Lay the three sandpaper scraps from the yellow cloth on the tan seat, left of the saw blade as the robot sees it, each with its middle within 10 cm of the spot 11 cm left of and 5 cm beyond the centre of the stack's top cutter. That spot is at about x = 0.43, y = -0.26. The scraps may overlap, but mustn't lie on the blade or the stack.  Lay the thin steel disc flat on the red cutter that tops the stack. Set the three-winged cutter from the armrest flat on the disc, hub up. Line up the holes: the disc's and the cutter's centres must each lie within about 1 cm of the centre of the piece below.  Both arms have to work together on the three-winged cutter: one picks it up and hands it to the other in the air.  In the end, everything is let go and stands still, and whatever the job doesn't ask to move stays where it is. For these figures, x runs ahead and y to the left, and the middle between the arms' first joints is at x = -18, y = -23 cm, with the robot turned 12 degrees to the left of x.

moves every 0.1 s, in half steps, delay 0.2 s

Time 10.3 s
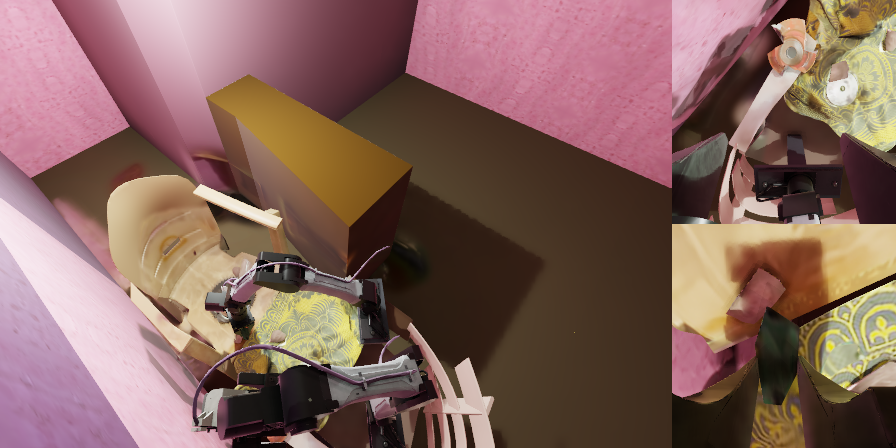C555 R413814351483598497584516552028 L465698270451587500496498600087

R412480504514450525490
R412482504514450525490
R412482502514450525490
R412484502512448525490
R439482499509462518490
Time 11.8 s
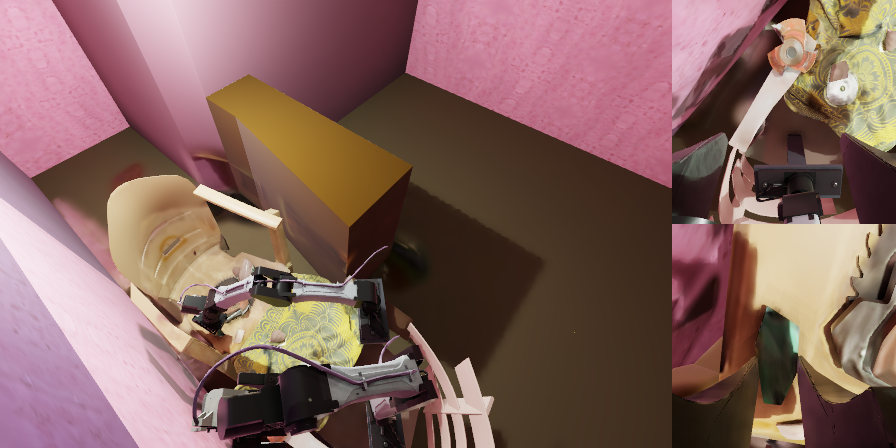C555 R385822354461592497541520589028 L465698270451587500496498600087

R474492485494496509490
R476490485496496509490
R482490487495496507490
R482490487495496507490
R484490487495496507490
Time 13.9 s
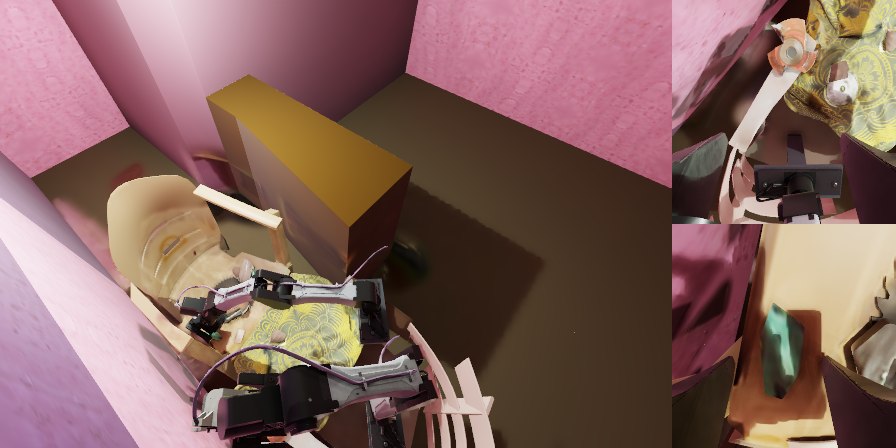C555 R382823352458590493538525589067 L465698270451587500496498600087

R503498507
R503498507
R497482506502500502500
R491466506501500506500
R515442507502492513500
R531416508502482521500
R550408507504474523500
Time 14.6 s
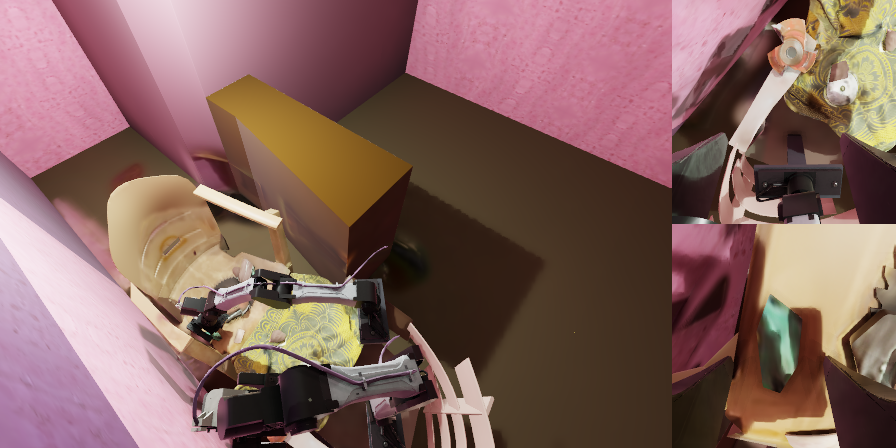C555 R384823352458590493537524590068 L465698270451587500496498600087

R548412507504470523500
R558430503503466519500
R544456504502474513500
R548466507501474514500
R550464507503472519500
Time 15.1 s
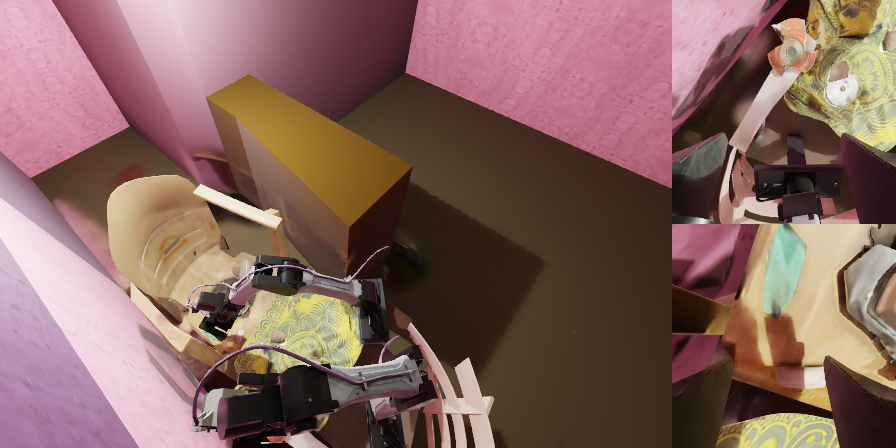C555 R399812350452587487520525595068 L465698270451587500496498600087

R564460506503468519500
R538460505503474517500
R538468505503472517500
R546474504503470519500
R564478504503468519500
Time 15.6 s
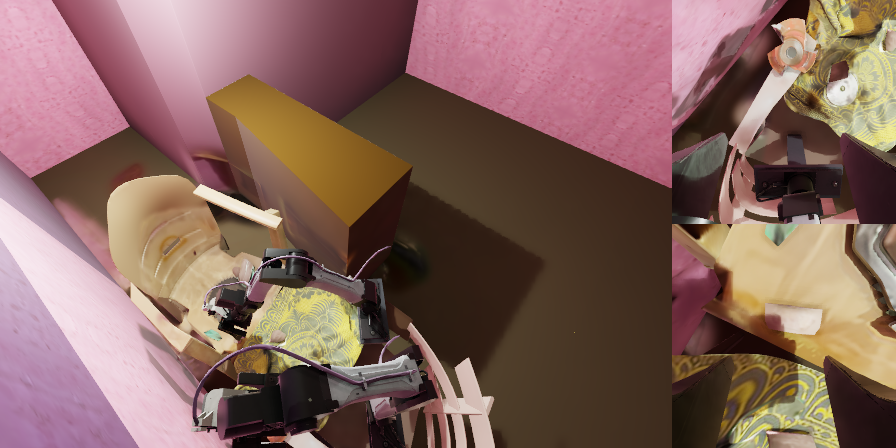C555 R412809350449584481504524597068 L465698270451587500496498600087

R542478504501474516500
R540484501501474516500
R544488502500470520500
R558494503501468518500
R544494502501474514500
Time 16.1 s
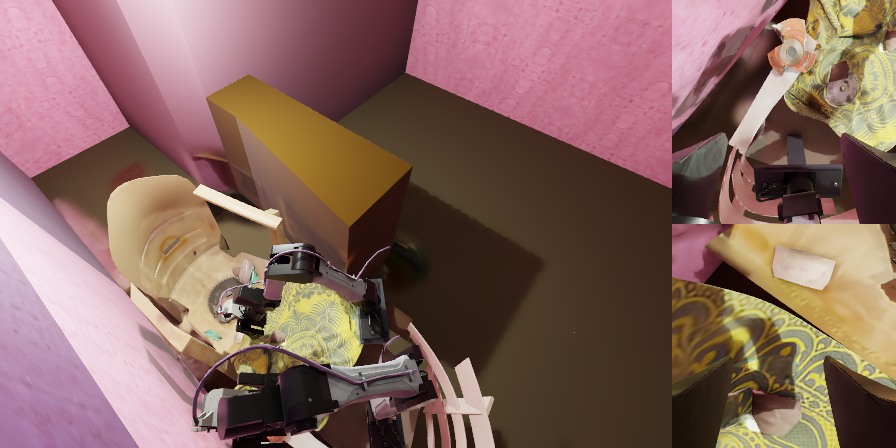C555 R425809350446580474487523597068 L465698270451587500496498600087

R533492500501476514500
R522488500501478518500
R520490502501480516500
R518492501499482514500
R510490502500486512500
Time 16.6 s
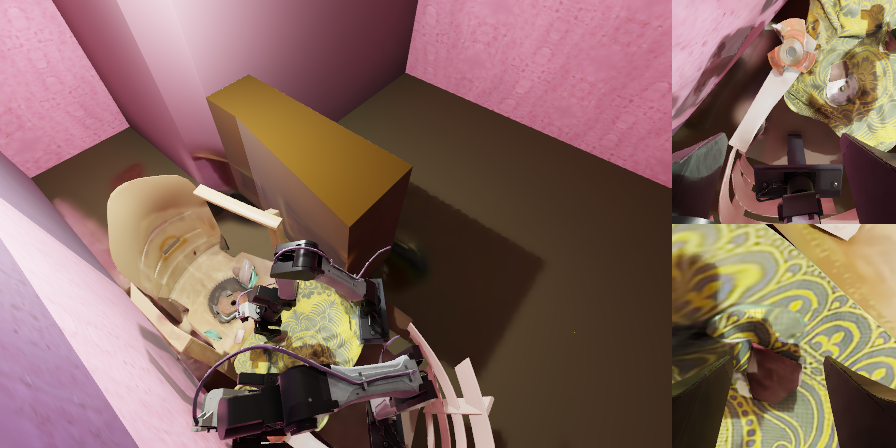C555 R439812350447578467471520594068 L465698270451587500496498600087

R506490503500488512500
R504490503500490512500
R504492503498490512500
R504494503498490510500
R506494503498492510500
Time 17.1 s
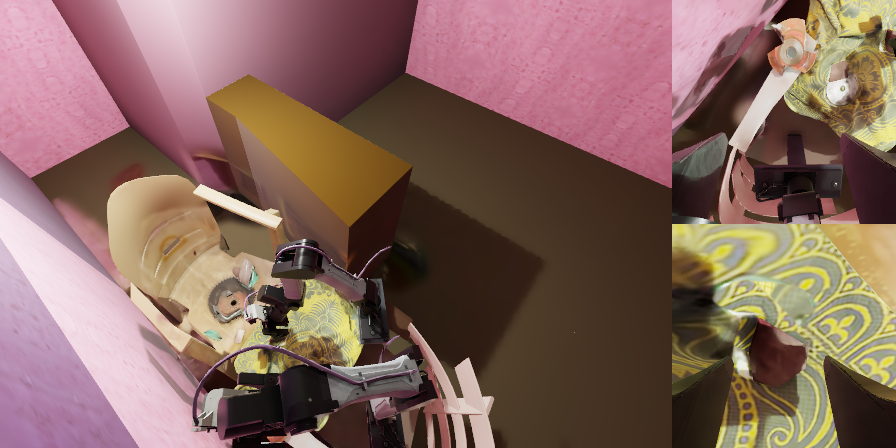C555 R443812350446576464464519591068 L465698270451587500496498600087

R502494502499492508500
R500496502499494506500
R493494503499496506500
R493494503
R493494503
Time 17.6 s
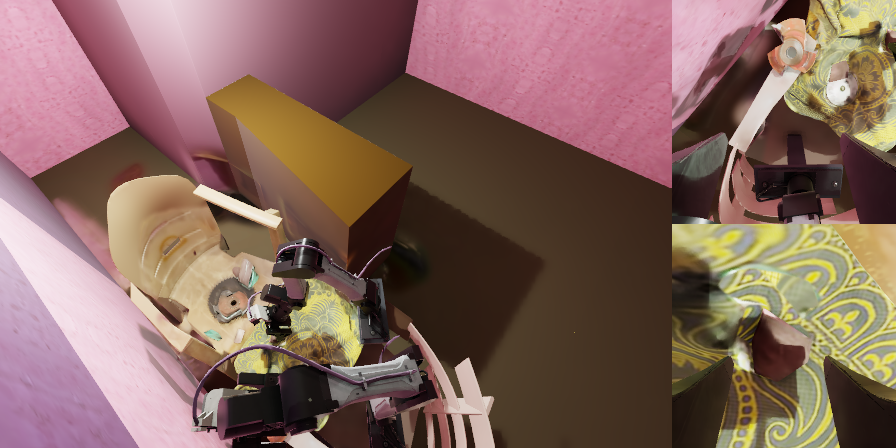C555 R444812350446575462461518590068 L465698270451587500496498600087

R493494503
R493494503
R496496501
R496498499
hold
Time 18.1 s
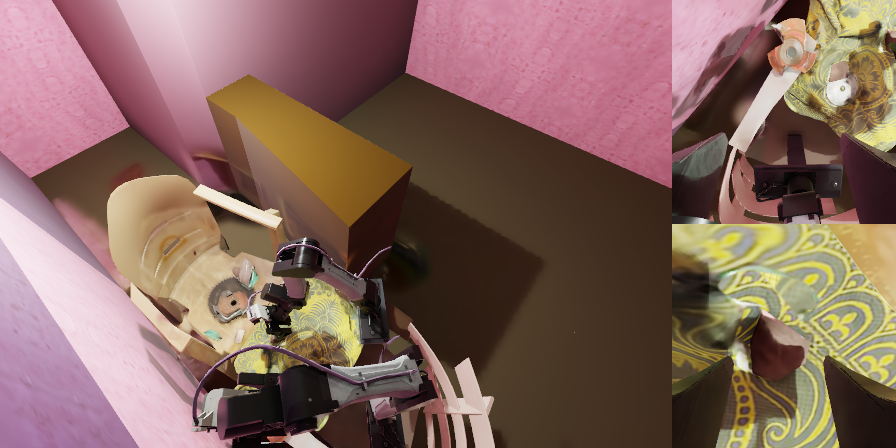C555 R444812350445574461460517590068 L465698270451587500496498600087

hold
hold
R500514498
R500526498500498500500
R509538496499496496500
R513542494499496494500
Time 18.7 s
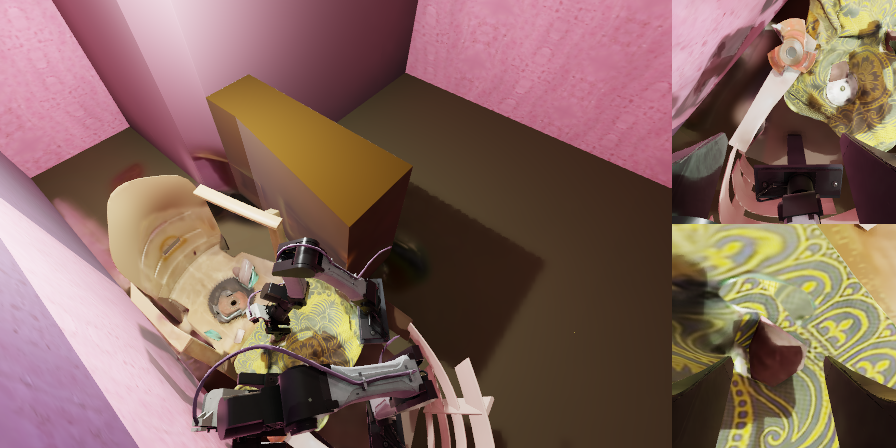C555 R442812350443573461459516590068 L465698270451587500496498600087

R501532496500496498500
R494522499
R494516499
R494512499
R494510499
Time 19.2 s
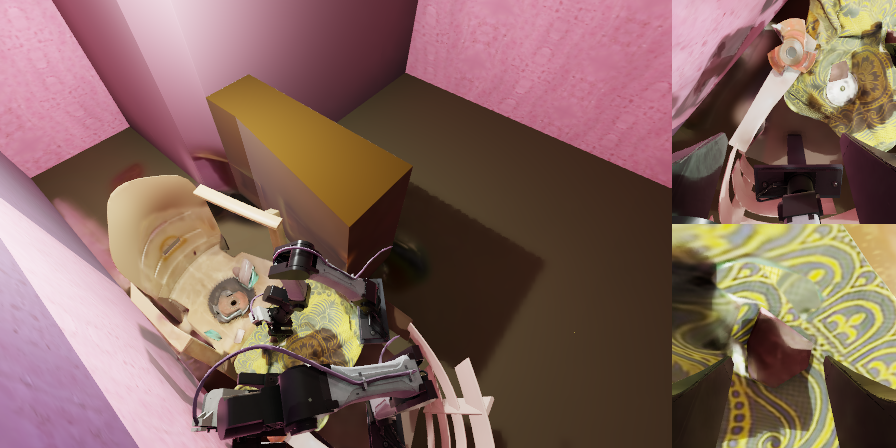C555 R445817350446574460458517589068 L465698270451587500496498600087

R494510499
R498514498500498498500
R501516496
R501518494499498496500
R501516496
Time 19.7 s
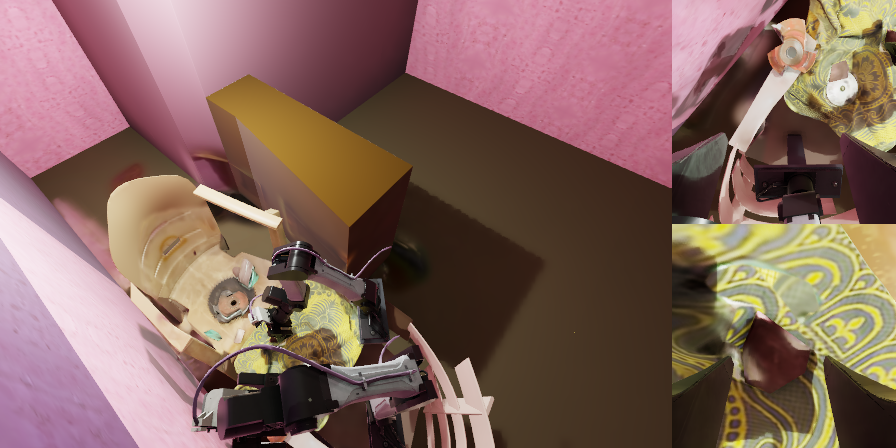C555 R444818350446574460457517589068 L465698270451587500496498600087

R500510498
R505506497
R505506497
R505506497
R505506497
R505506497
R505506497
R505506497
R505504497500500498464
R505504497500500498464
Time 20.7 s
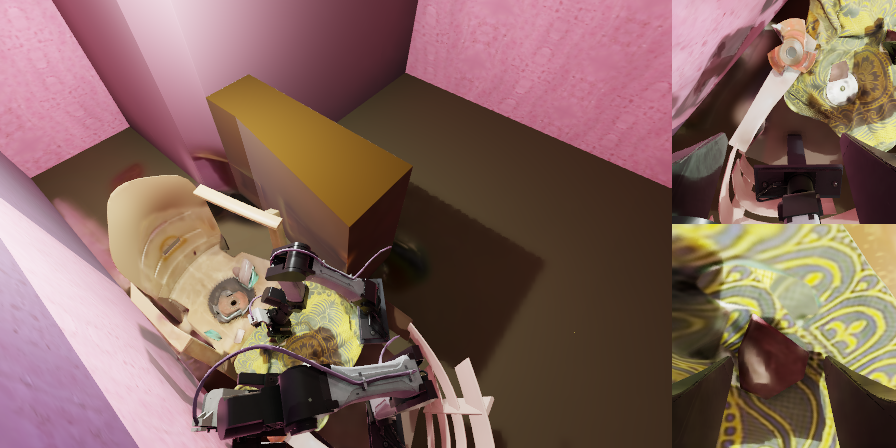C555 R443820350446574459457518589068 L465698270451587500496498600087

R507504497500500498480
R504502499500500498481
R505502497500500498481
R505502497500498498481
R504502499
R504502499
R504502499
hold
R505484505500502502490
R504466509501504504490
R481446513500516500490
R448426519498528498490
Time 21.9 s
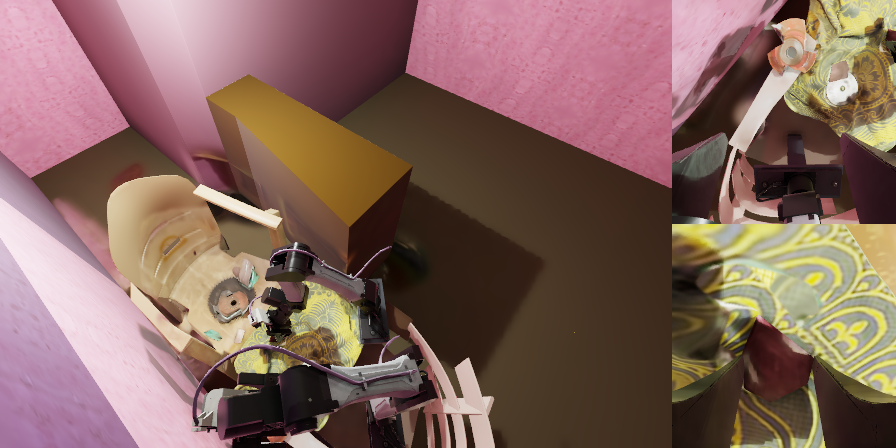C555 R444820349447574459457518588051 L465698270451587500496498600087

R405422521500538500490
R374428520502542502490
R387442518501538504490
R393450519502542500490
R390452521501544496490
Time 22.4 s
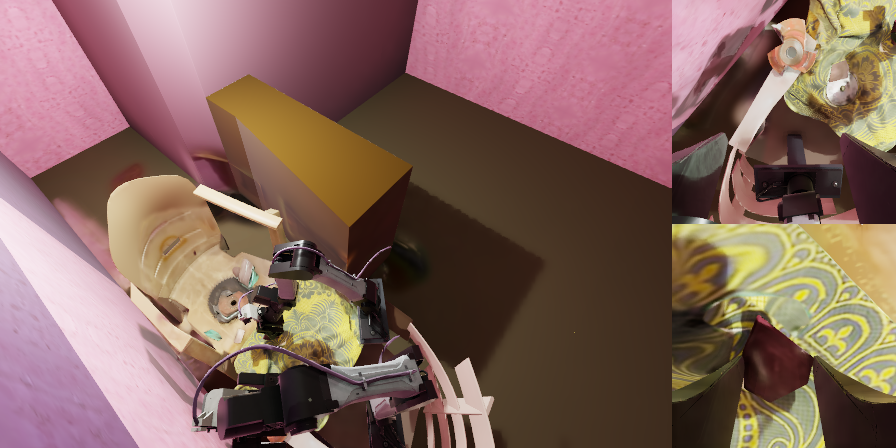C555 R435813350450580466473523594051 L465698270451587500496498600087

R397456520502540500490
R397466520500542500490
R407484518499544492490
R420490516499538492490
R412490516501540494490
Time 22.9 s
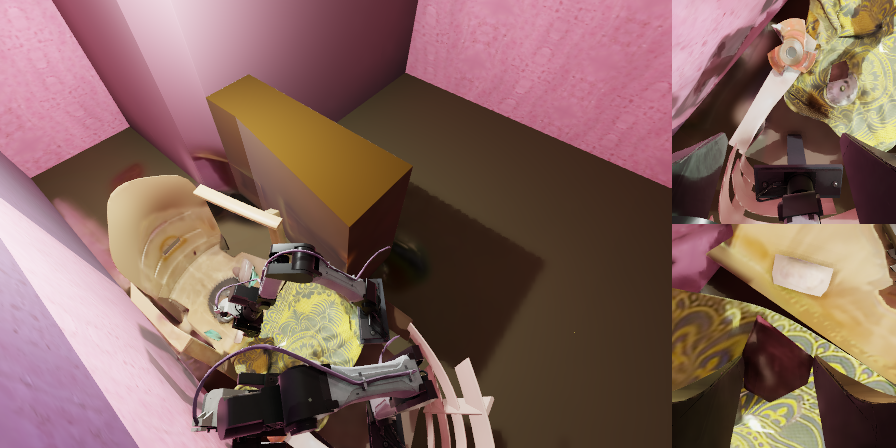C555 R419809350451584476496525597051 L465698270451587500496498600087

R405494519501542494490
R411494518501538496490
R411498518501540496490
R407502518501542492490
R412502516501538496490
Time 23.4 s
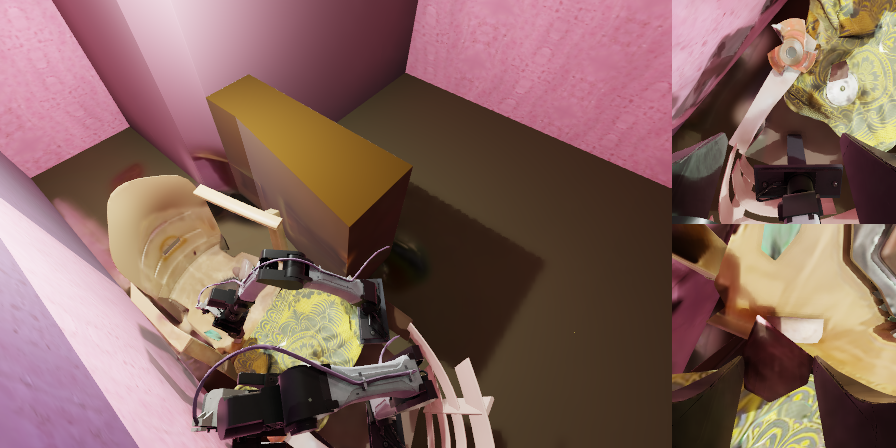C555 R406810350456588483515526595051 L465698270451587500496498600087

R422512514502532500490
R436518515504526503490
R445522514504522503490
R457516512504518503490
R463512512503514505490
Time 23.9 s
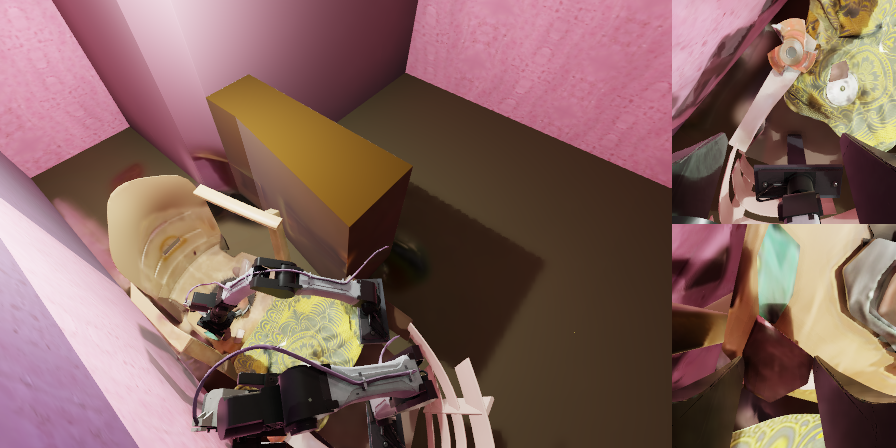C555 R393816351460591490534525591051 L465698270451587500496498600087

R467506512505510507490
R471504513505508507490
R475504512505506507490
R475504512505506505490
R474506511505506507490
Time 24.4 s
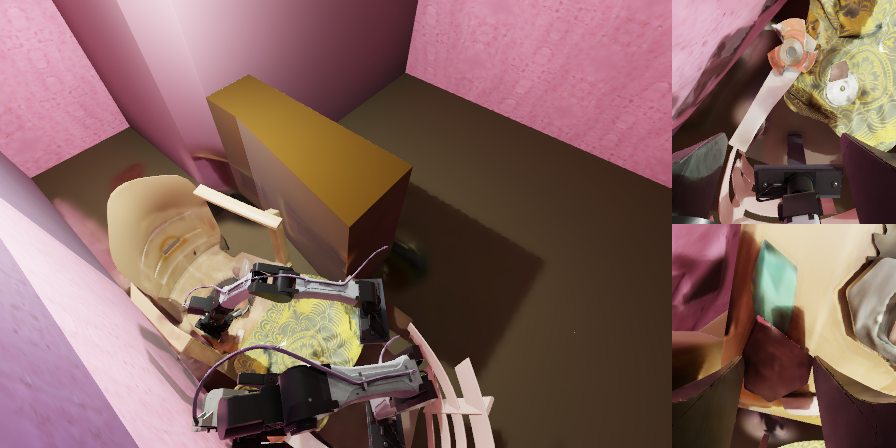C555 R391820350461591491536525590051 L465698270451587500496498600087

R474504511505506507490
R475500514505506507490
R479498514503506507490
R481498513503506507490
R483498513503506505490
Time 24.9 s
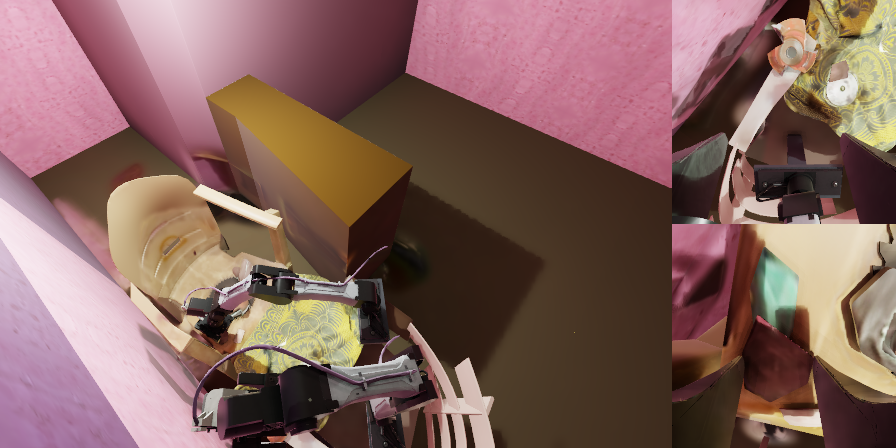C555 R390822350461591491536525590051 L465698270451587500496498600087

R483498513503506505490
R481498513503506507490
R485498514503506505490
R492498513504504503490
R494498511
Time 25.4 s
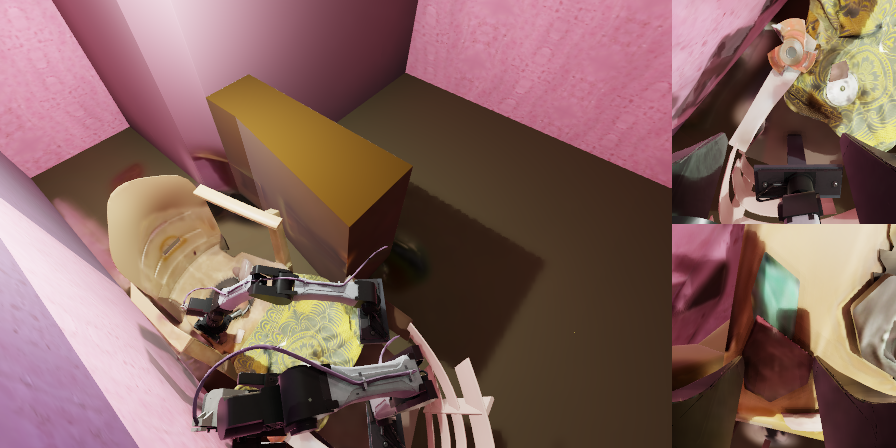C555 R389822350459591491537525590051 L465698270451587500496498600087

R496496509
R497496508
R495496503
R496496499
R498496500
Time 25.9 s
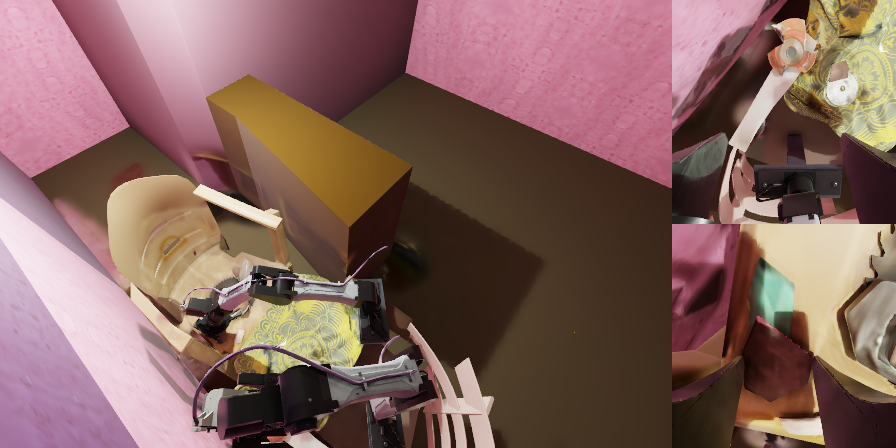C555 R388822351459591494538524589051 L465698270451587500496498600087

hold
hold
R500498498500500500525
R500498498500500500525
R500498498500500500519
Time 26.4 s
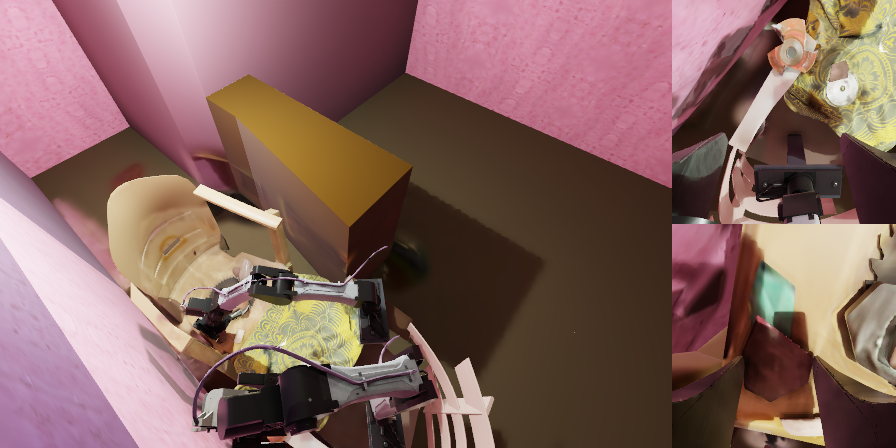C555 R388822351459591494538524589053 L465698270451587500496498600087

hold
hold
hold
R496484501499500504500
R489468504499500506500
R509440496499498508500
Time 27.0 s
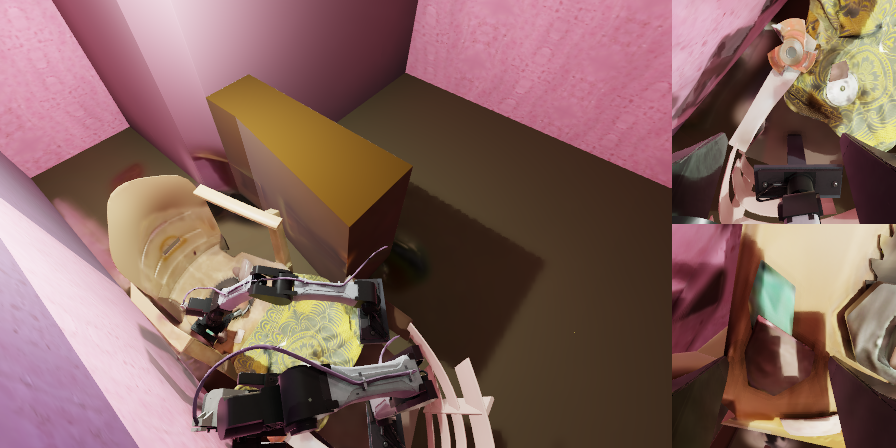C555 R387822351458591494538524589075 L465698270451587500496498600087

R525410484498496510500
R549384468498494512500
R559368458496492513500
R576376443494490509500
R588390433495488507500
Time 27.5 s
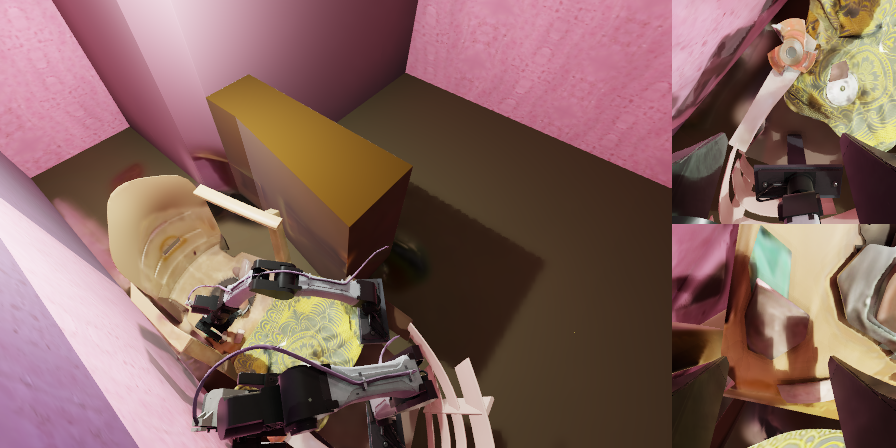C555 R394814351455589493537525590075 L465698270451587500496498600087

R585416438495488505500
R579430445495490503500
R574440453493492503500
R549456464495494503500
R550460462495494505500
